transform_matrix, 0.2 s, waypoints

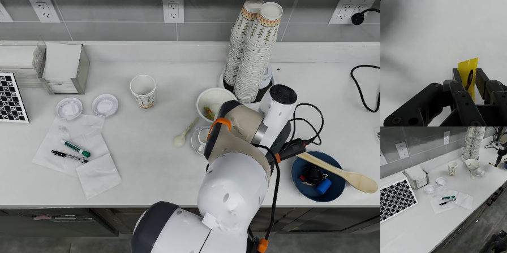R 538 -301 73, -4 0 -100, -37 93 2, 24. Camera 122 -73 1075, 46 -1 -89, 0 -100 1
matrix: -0.927 -0.374 -0.038 0.538 -0.374 0.927 0.005 -0.301 0.033 0.019 -0.999 0.073; gripper: 0.024

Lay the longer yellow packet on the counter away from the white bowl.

matrix: -0.985 -0.172 -0.008 0.497 -0.172 0.985 -0.001 -0.312 0.008 0.000 -1.000 0.060; gripper: 0.000
